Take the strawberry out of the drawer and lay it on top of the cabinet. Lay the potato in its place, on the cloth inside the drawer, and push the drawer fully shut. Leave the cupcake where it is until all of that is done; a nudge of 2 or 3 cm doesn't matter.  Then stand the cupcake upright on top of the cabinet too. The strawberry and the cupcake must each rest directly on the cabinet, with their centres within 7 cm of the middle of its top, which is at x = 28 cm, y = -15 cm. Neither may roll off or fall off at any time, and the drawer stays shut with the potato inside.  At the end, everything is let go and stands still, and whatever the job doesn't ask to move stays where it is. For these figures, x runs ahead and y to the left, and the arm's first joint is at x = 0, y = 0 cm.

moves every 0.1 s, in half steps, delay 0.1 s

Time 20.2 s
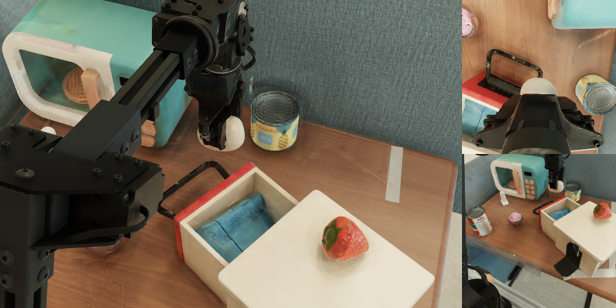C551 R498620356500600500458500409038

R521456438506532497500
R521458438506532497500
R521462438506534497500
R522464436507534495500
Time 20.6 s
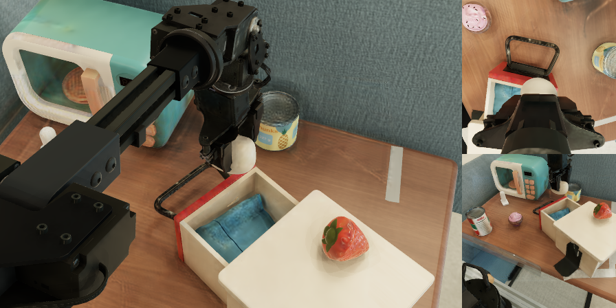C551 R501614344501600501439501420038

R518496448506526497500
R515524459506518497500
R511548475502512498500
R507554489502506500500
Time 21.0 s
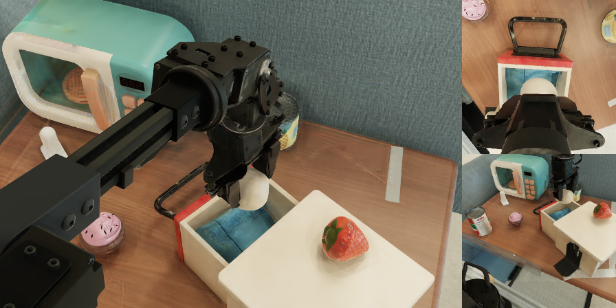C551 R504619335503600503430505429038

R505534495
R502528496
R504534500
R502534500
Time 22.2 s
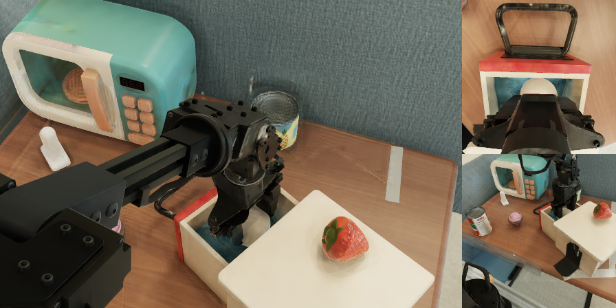C551 R505632335505600506429508430038

R500512500
R500506498
R498504498
R498504498
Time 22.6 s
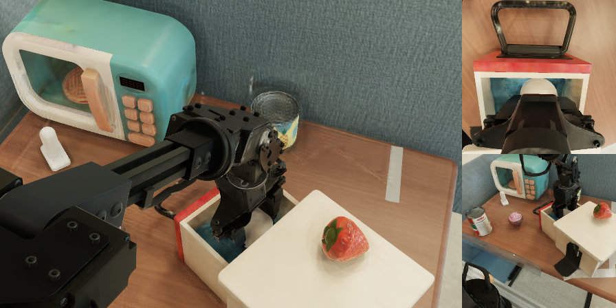C551 R505633335505600506429508430038

R500504496
hold
R498504498
hold
R500502498500500500514
R500502498500500500511
R498500500500500500507
R500496502
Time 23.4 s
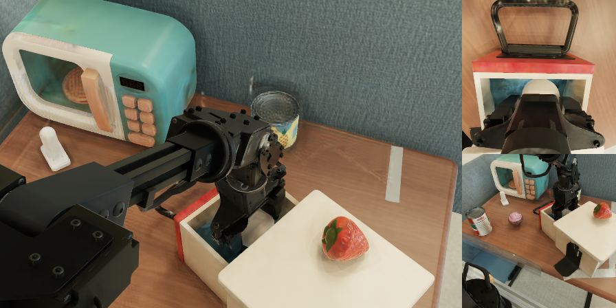C551 R505634335505600506429508430047

hold
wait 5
R502466502
R506436503
R504424504491502493500
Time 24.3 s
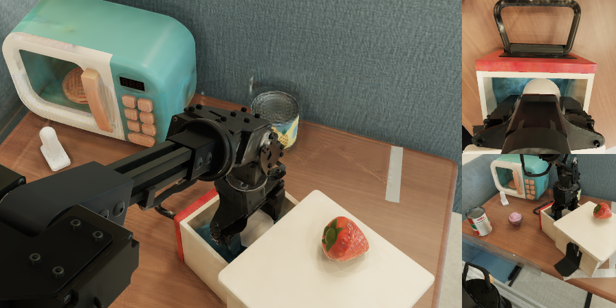C551 R504632333503600501429503430048

R503422508484502484500
R487448525480500478500
R463472540476498477500
R450488551474496479500
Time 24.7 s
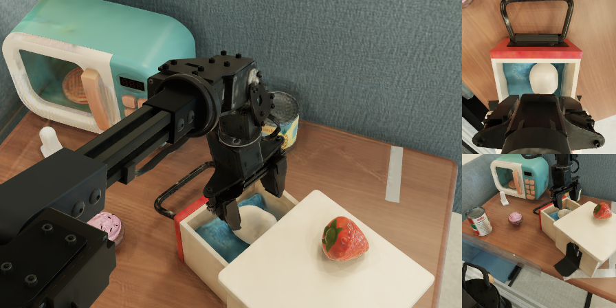C551 R503619335516598486427503432048

R448500552474498479500
R450510551472498479500
R452512549472496479500
R466530536484496486500
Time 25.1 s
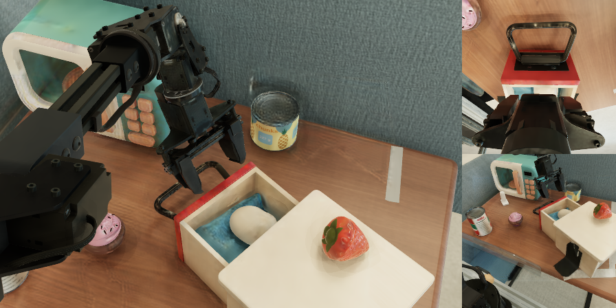C551 R494620344530589466427499432048

R477542524495498493500
R490538513496500496500
R497518512
R501514506
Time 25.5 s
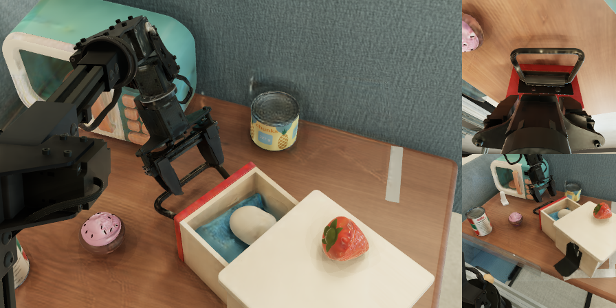C551 R490627346533586461428496431048

R504516504
R504518504
R504516502
R504514500
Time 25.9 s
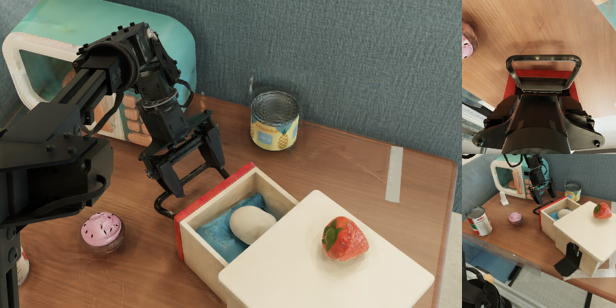C551 R491630347533587463428498431048

R504514500
R504514502
R502512502
R502506502
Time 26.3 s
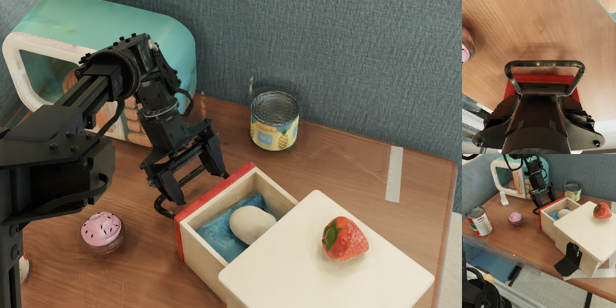C551 R491633346533587463428498431048

R504502504
R504500504
R502500504
R502500504
R502500504
R502498504
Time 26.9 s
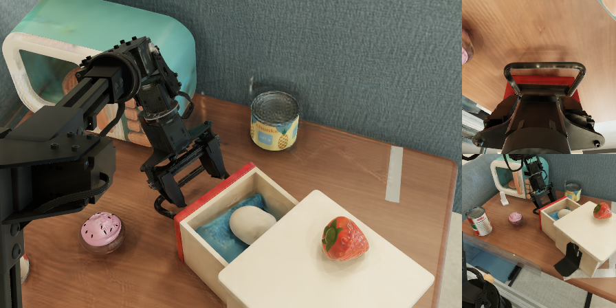C551 R491633347534587463428499431048

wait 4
R518494484
R534490470
R539490460
R546490455
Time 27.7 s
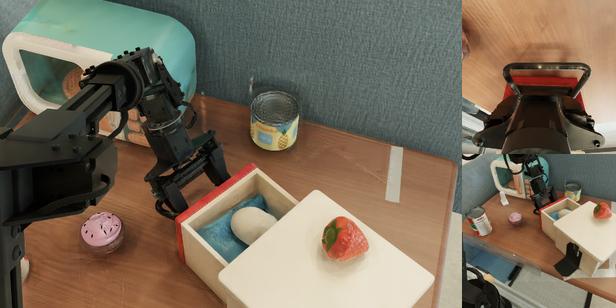C551 R493635344534587465429500430048

R552492452
R554492450
R536492466
R530492471
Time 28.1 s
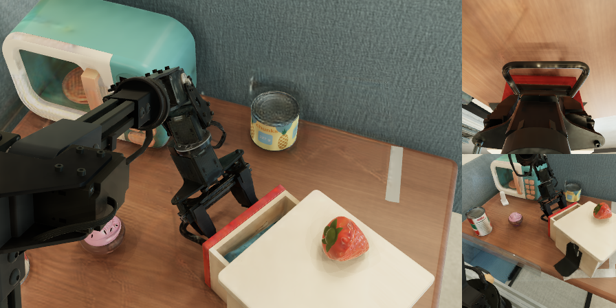C551 R501634336534587463427499431048

R532494469
R532494467
R525494477
R520494480
